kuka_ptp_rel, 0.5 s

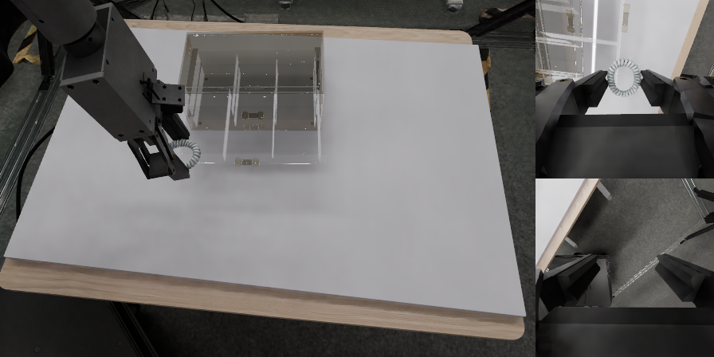R joints 122 -57 -77 -106 45 140 25, 366 -468 338, -1 0 -100, 1 -100 0, 74. L joints 8 90 34 -64 -90 42 -55, 469 60 128, 12 -8 -99, -55 -84 0, 47. Camera 418 -231 566, 24 37 -90, 78 -62 -5

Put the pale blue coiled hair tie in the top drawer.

L: PTP_REL {A1 3.15, A2 -3.73, A3 -5.01, A4 9.14, A5 -6.21, A6 1.78, A7 24.11}
L: GRIP(42.3)
